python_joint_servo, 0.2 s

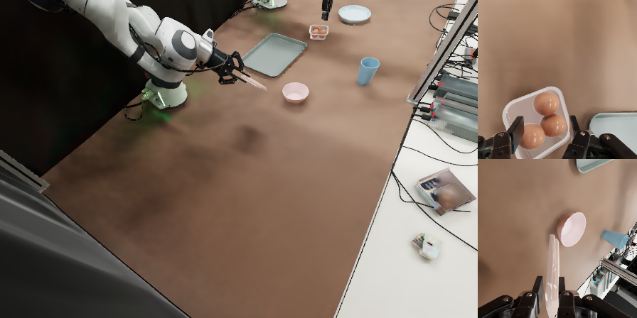R joints -128 40 107 -161 -151 189 -28, 372 -439 212, 59 46 -67, 20 72 67, 20. L joints -22 2 -3 -152 -81 159 46, 411 318 99, 18 -48 -86, 4 -87 49, 57. Camera 853 -1124 863, -36 44 -82, 83 55 -8
right.servo_j([-2.227, 0.698, 1.862, -2.802, -2.639, 3.290, -0.497])
right.gripper.move(0.020)
left.servo_j([-0.384, 0.036, -0.060, -2.652, -1.413, 2.781, 0.805])
left.gripper.move(0.057)

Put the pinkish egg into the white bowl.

right.servo_j([-2.289, 0.645, 1.860, -2.786, -2.648, 3.347, -0.508])
right.gripper.move(0.000)
